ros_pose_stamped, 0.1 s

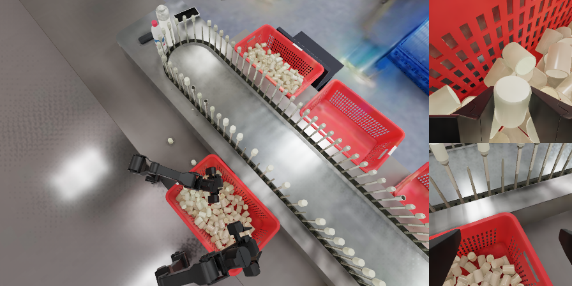R 355 -235 410, 78 0 -63, 0 -100 -1, 86. L 334 42 97, 62 -18 -76, -26 -96 1, 23. Camera 241 -93 1342, 12 29 -95, 93 -36 1
right_pose: {position: {x: 0.3555, y: -0.2354, z: 0.4097}, orientation: {x: -0.902, y: 0.004, z: -0.433, w: 0.003}}
right_gripper: {position: 0.0860}
left_pose: {position: {x: 0.3342, y: 0.0415, z: 0.0969}, orientation: {x: 0.931, y: -0.124, z: 0.340, w: 0.049}}
left_gripper: {position: 0.0233}

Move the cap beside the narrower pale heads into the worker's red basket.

right_pose: {position: {x: 0.3555, y: -0.2355, z: 0.4098}, orientation: {x: -0.902, y: 0.004, z: -0.433, w: 0.003}}
left_pose: {position: {x: 0.3345, y: 0.0420, z: 0.0828}, orientation: {x: 0.930, y: -0.123, z: 0.343, w: 0.049}}
left_gripper: {position: 0.0376}
